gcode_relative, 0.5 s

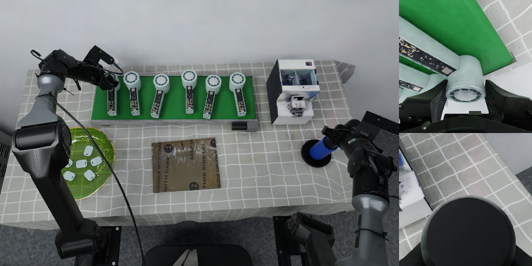R 245 -422 196, 61 -32 -72, -47 -88 -1, 37. L 522 281 90, 36 -34 -87, 68 74 -1, 52. Camera -9 7 857, 38 -3 -92, -5 -100 1

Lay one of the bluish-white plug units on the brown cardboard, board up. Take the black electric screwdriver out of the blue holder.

T1 G91 G1 X1.4 Y-0.7 Z16.3 A-0.3 B-0.8 C0.1 S0.0
T2 G91 G1 X-2.5 Y-4.4 Z58.2 A0.5 B-0.5 C0.5 S38.4
